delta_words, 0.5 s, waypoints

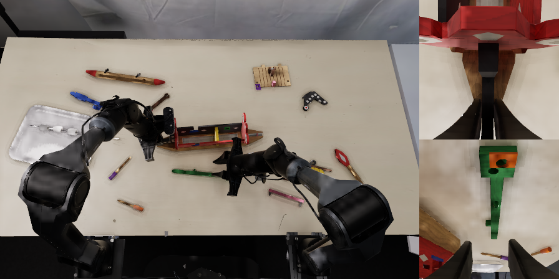R 40 867 227, -65 76 9, -10 3 -99, 30. L -138 877 317, 26 97 2, 10 -1 -100, 9. Camera 933, 2 94 34, 100 -2 0

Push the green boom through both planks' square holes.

R right 1 down 19 near 6 tipnear 1 tipright 1 close 1 L right 0 close 9
